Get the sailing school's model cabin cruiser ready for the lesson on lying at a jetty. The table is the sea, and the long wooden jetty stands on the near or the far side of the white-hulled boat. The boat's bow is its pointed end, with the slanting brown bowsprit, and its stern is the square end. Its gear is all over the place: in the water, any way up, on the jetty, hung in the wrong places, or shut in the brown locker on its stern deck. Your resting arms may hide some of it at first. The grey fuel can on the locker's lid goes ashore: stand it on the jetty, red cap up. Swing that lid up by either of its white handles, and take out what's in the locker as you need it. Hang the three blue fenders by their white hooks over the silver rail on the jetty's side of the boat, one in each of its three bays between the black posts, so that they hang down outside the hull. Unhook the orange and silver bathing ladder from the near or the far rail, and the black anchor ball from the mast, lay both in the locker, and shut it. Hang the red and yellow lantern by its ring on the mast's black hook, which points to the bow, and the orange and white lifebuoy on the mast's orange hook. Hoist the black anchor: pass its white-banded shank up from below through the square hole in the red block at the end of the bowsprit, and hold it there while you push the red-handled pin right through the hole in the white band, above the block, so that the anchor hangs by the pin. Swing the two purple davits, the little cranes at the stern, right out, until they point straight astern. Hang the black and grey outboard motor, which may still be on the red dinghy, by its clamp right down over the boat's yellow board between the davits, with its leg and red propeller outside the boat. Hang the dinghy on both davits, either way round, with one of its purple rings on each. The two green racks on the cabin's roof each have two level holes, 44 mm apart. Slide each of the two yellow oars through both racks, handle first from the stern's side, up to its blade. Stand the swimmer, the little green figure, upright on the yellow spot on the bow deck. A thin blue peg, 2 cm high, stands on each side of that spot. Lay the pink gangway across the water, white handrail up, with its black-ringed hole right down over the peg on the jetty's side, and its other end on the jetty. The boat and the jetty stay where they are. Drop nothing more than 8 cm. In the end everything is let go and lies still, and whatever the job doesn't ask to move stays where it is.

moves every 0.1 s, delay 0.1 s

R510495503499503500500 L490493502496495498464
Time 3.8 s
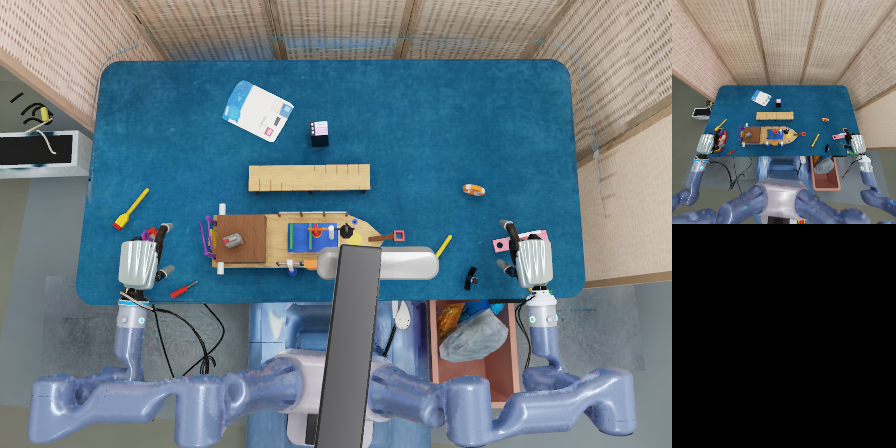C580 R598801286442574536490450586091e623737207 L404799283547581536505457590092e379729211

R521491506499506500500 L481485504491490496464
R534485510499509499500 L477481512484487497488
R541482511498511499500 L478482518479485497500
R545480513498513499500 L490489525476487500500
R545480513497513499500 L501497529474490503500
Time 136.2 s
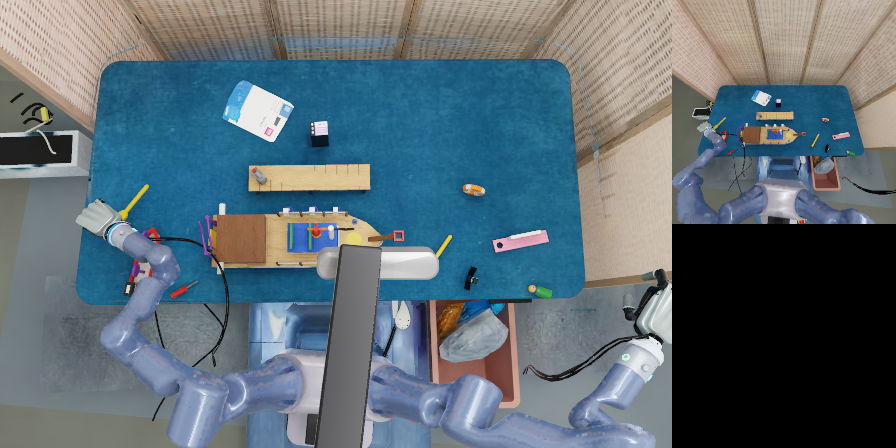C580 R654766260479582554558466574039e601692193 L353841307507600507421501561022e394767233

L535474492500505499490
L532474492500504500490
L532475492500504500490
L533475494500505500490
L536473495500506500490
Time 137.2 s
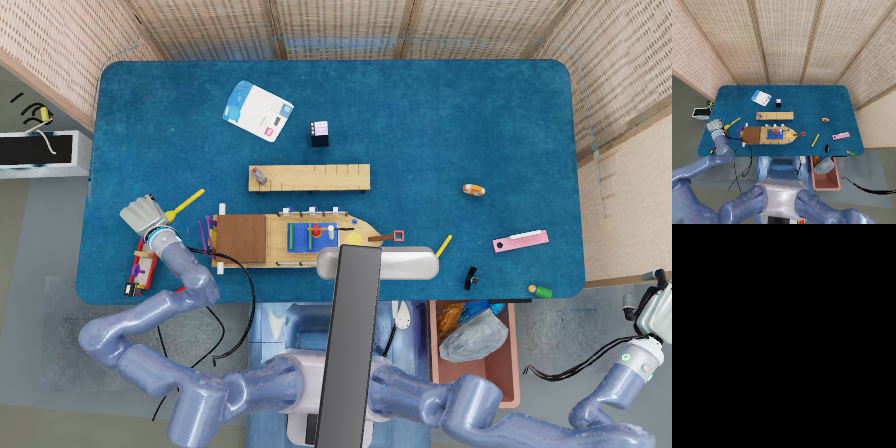C580 R654766260479582554558466574039e601692193 L397812303511599499441507580022e389756236

L547476510498515500490
L549481512497517500490
L547497509498520500490
L546510506500523499490
L538524496501521500490
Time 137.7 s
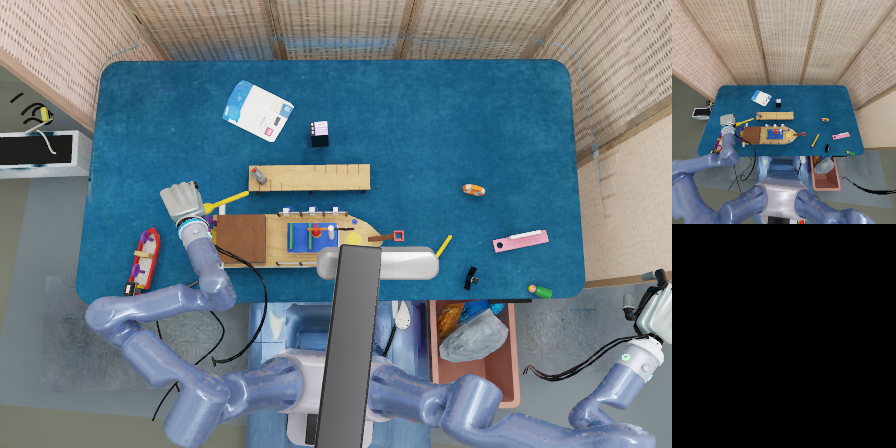C580 R654766260479582554558466574039e601692193 L419807308510599493467510594022e392753244

L531530491504519500490
L524532486505515500490
L519528486505512500490
L514523487505509500490e500513487
L511518489505507500490
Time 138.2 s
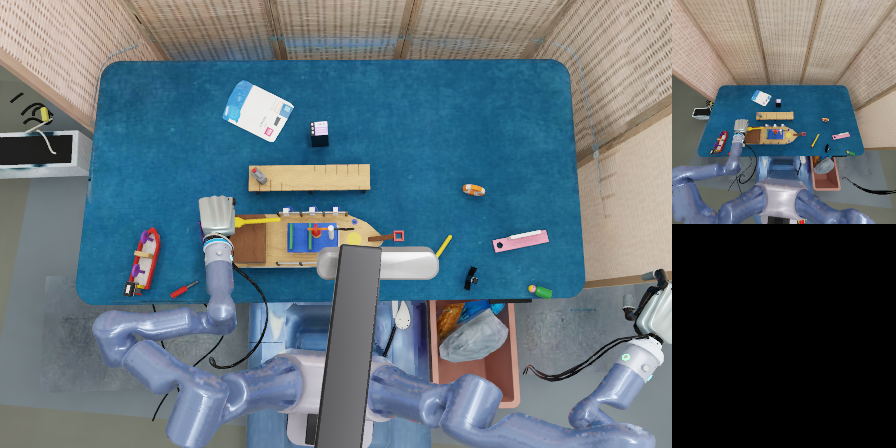C580 R654766260479582554558466574039e601692193 L434822302510599498497503600022e392761237

L505509494503504501490
L501503498
hold
hold
hold
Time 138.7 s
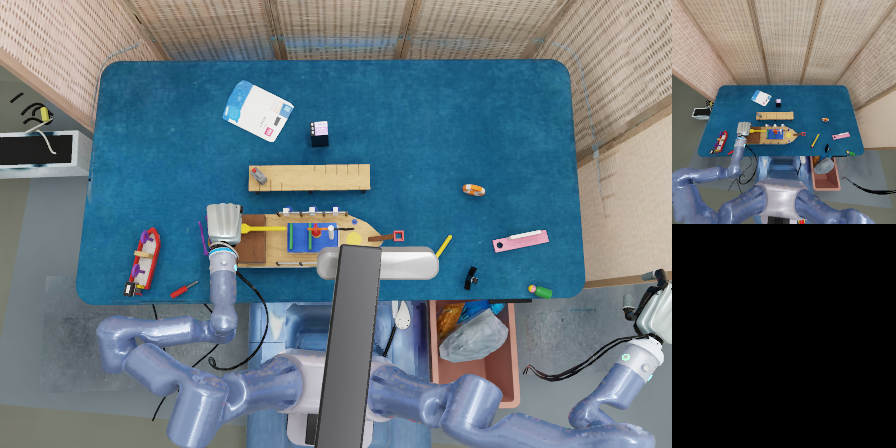C580 R654766260479582554558466574039e601692193 L436824301509600500500500600022e392763235

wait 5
L502500500
L505500501499500500490
L506500501
L506499501
L505500501
L505500501
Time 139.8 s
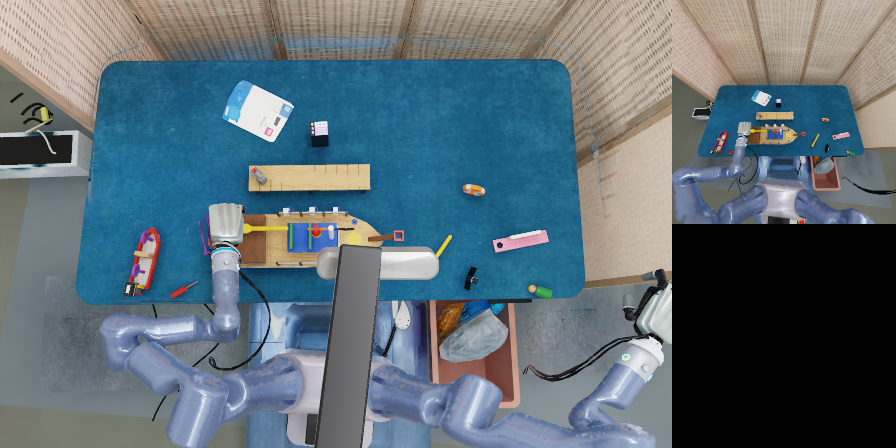C580 R654766260479582554558466574039e601692193 L437825301509600499500501600022e393764236

L504499501
L503499501
L504499501
L506499500
L507499501
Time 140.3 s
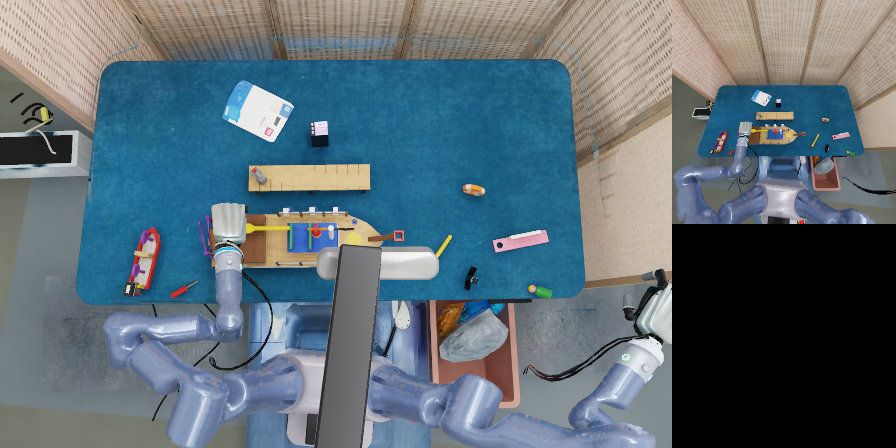C580 R654766260479582554558466574039e601692193 L439825301509600499500501600022e394765237

L508499501
L508500501
L507500501
L507499501
L508499501
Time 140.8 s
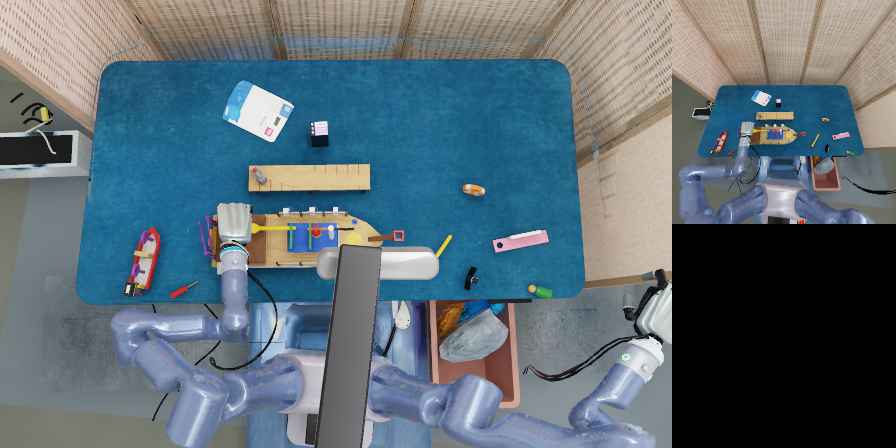C580 R654766260479582554558466574039e601692193 L442825301509600499500501600022e397768238

L507499500
L507499500
L507499501
L508500501
L507500501
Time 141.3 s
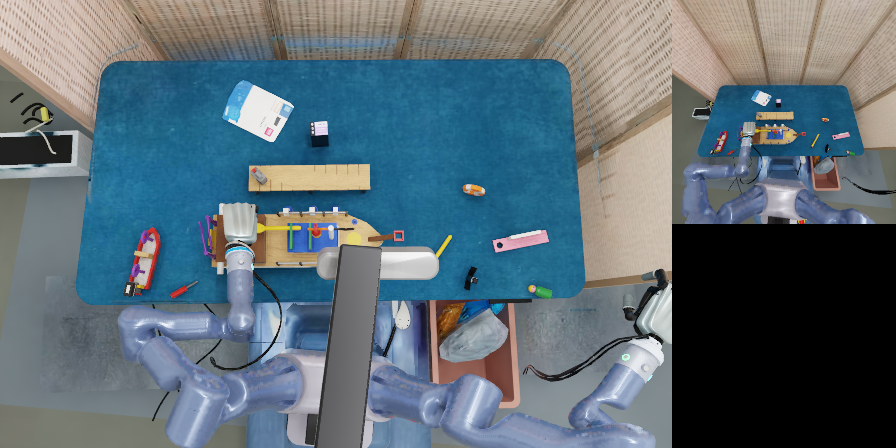C580 R654766260479582554558466574039e601692193 L446825301509600499500501600022e400770240

L508499500
L507499500
L507499501
L508499501
L507500501
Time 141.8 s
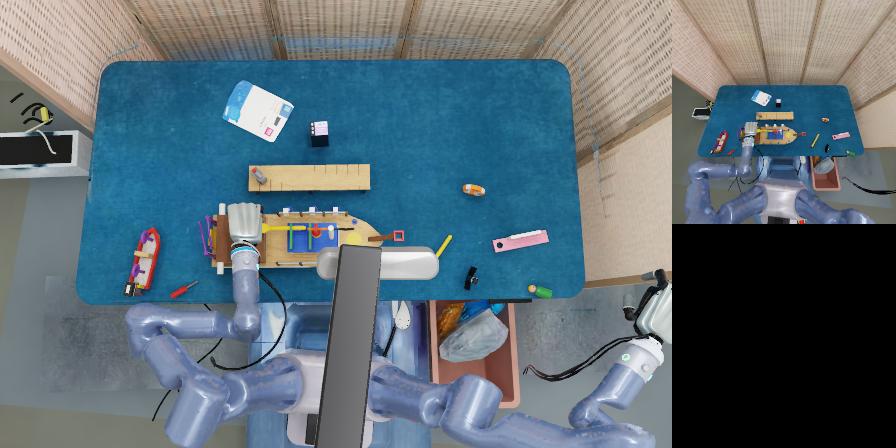C580 R654766260479582554558466574039e601692193 L449825301509600499500501600022e402771241

L505500501
L503499501
L504499500
L504499500
L505499501
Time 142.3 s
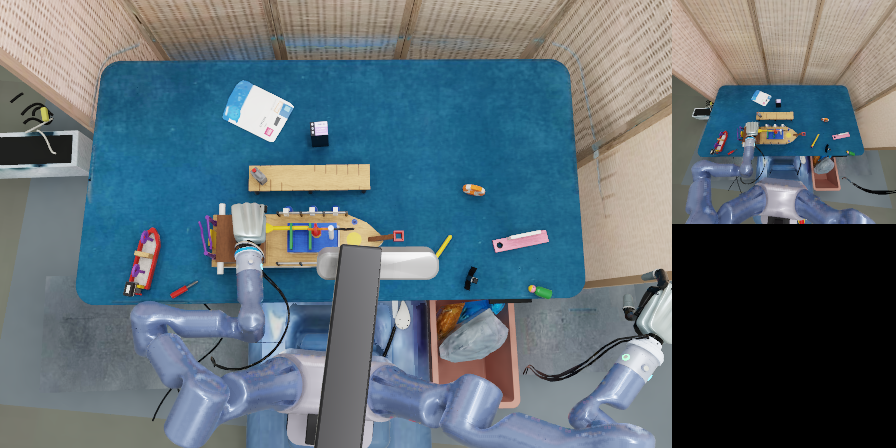C580 R654766260479582554558466574039e601692193 L451825301509600499500501600022e405773242

L506499501
L508500500
L506500500
L505499501
L506499501
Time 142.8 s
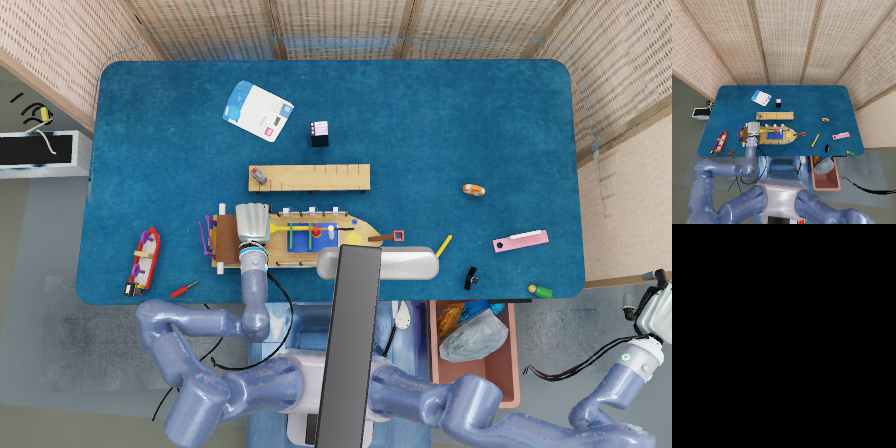C580 R654766260479582554558466574039e601692193 L453825301509600499500501600022e407774243

L507499501
L508499501e507499509
L508499501e508498509
L507499500
L507500500
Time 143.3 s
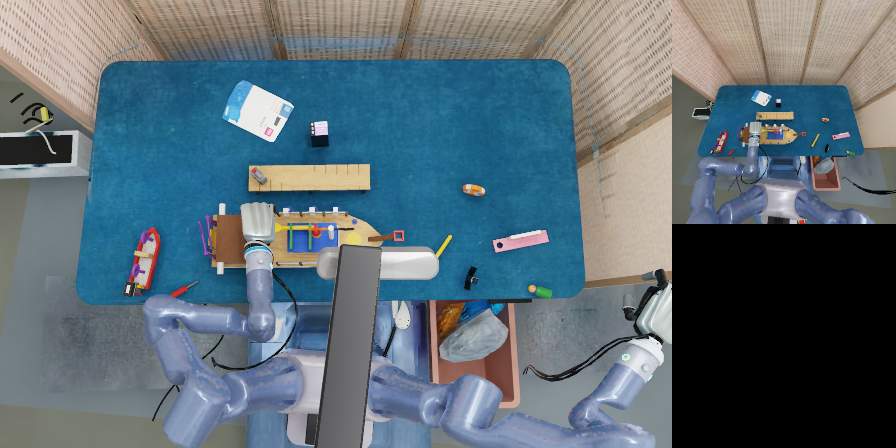C580 R654766260479582554558466574039e601692193 L456825301509600499500501600022e410774246

L508500501
L508499501
L507499500
L507499500e508497509
L505499501e506496509
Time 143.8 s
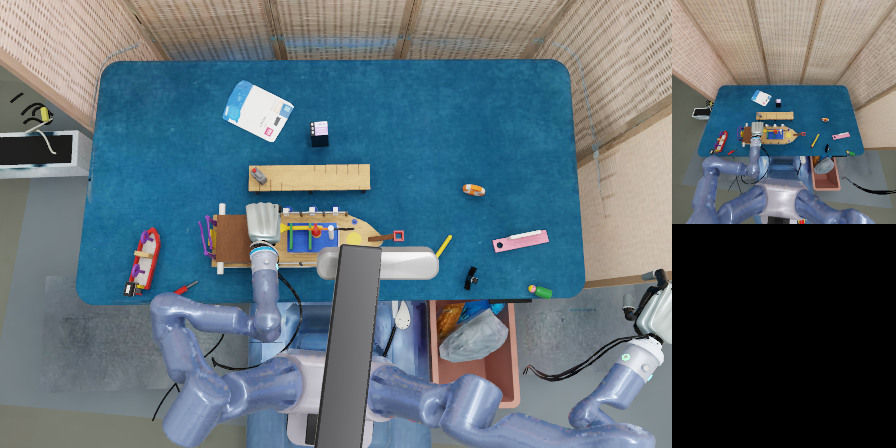C580 R654766260479582554558466574039e601692193 L459825301509600499500501600022e413776247

L504499501
L503499501
L504500500
L504500500
L503499501e504496506
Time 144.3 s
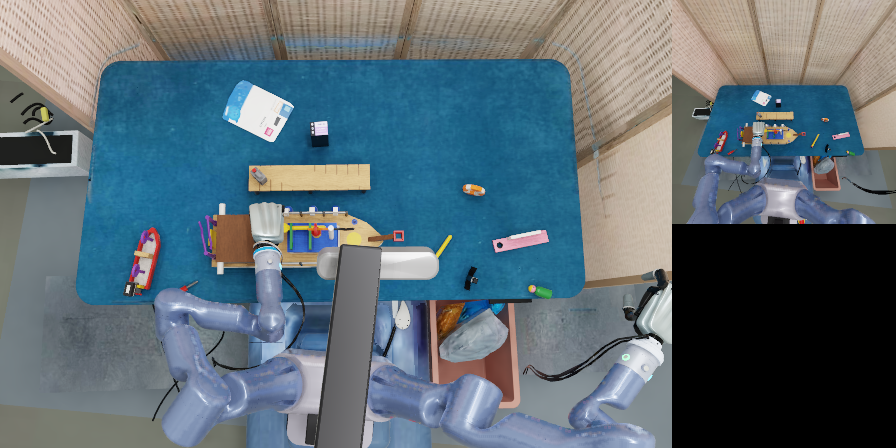C580 R654766260479582554558466574039e601692193 L461825301509600499500501600023e415775249

L502499501e502495506
hold
hold
hold
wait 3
R492509502501497499489 L501499500499500500526
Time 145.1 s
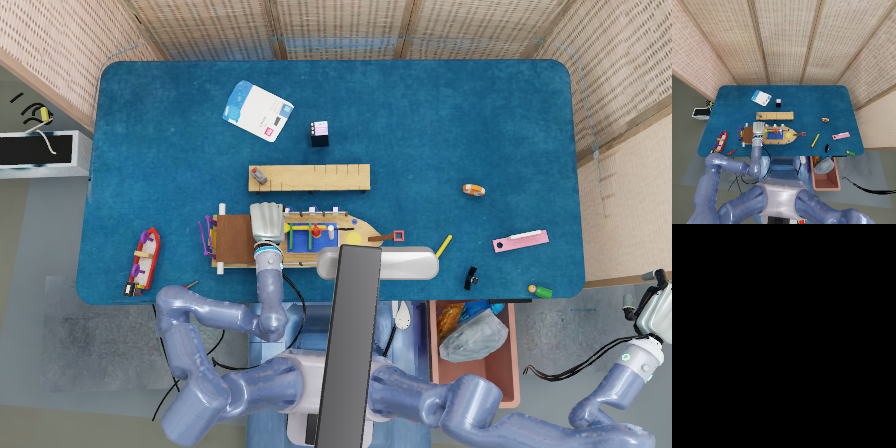C580 R654766260479582554558466574039e603695191 L461825301508600499500501600023e416774251

R484519503502494498489 L501499500499500500526
R472529506504491497500 L500500500500500500516
R466534509504489495500 L498501500500500500505
R461535511505487495500
R460534512504486494500 L497501499e501495505
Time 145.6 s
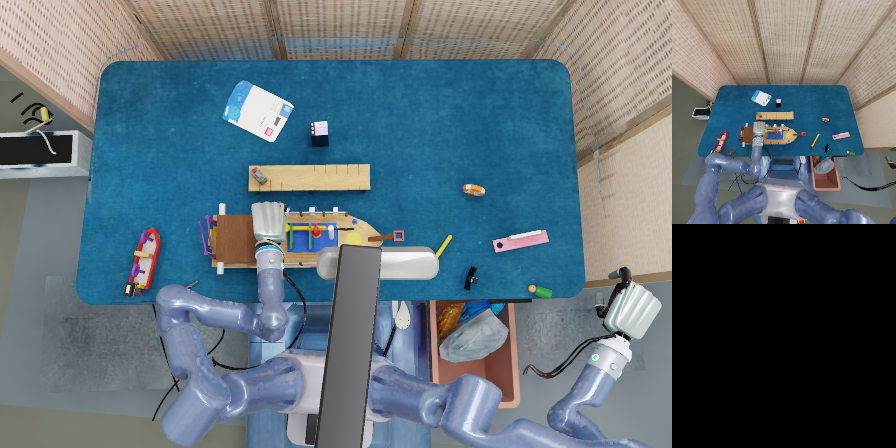C580 R641781263478581554542458581033e612711183 L462824302509600499501501600039e416773252

R459533513503486493500 L497488499e501491509
R458531514502485491500 L496476500
R457529515501484490500 L495472502
R455528516500484490500 L495475500
R455528516499483490500 L496486500
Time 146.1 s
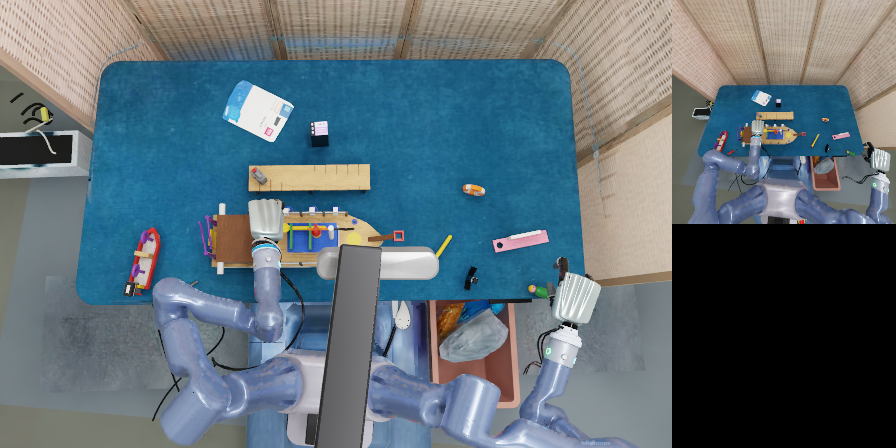C580 R620797270479585549511452587033e619735180 L461814302509600499501501600039e415770254

R455528516497482489500 L497496500
R456528516495481488500 L497501499
R455528516495481489500e503518512 L498500499
R456529516493480488500e503514515 L498500500
R456530516491480488500 L498501500
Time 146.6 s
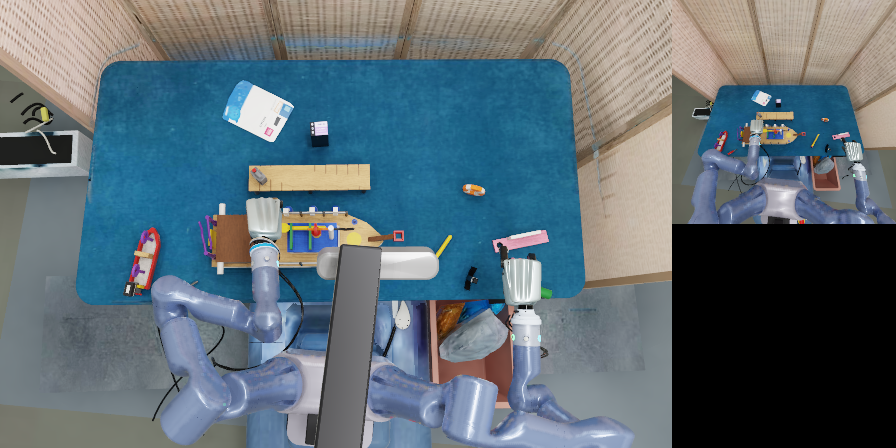C580 R599811277483591537476460588033e621746186 L461813302510600499500501600039e415769255

R458531515490479489500 L498501499
R459534513489478490500 L498501499
R463535511487478490500 L498501499
R465536509486478491500 L498501499e500505496
R476529506489482493500e499501531 L498501500e499505495
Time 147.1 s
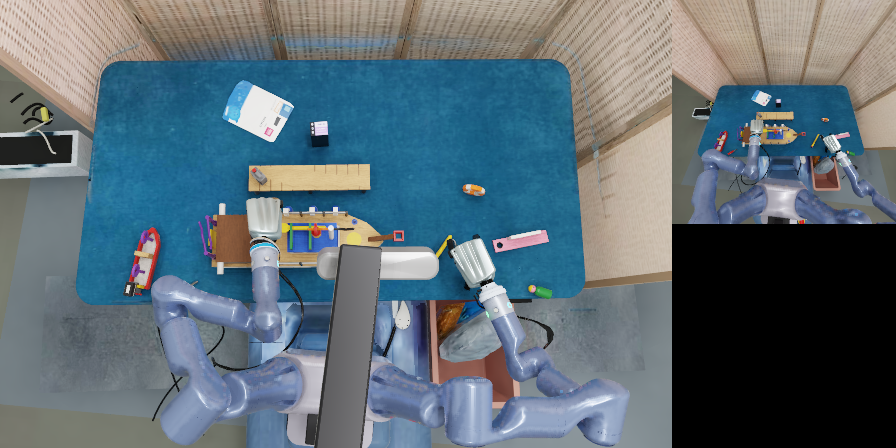C580 R577830284492599510435488575033e623747203 L461813302509600499501501600039e415769255

R484522504492487496500e498502523 L498501500
R492511502497494497500 L498501499
R497502501 L497501499
L497501499
L497501499
